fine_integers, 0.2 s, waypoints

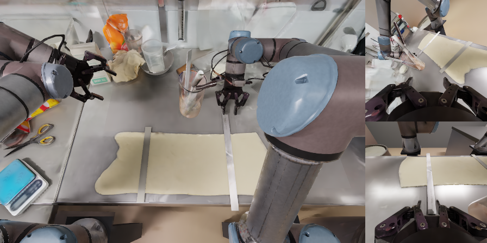R 487 -205 38, -58 1 -81, 2 100 0, 46. L 460 242 251, 5 -69 -72, -65 53 -55, 87. Camera 74 5 753, 46 -1 -89, 0 -100 1
48739,-20542,3789,-311,-25199,-59,4573,46034,24246,25129,9633,-25511,10540,8705

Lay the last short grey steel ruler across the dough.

48015,-21909,4948,-351,-25180,-41,4617,46046,24302,25143,9677,-25478,10599,8756
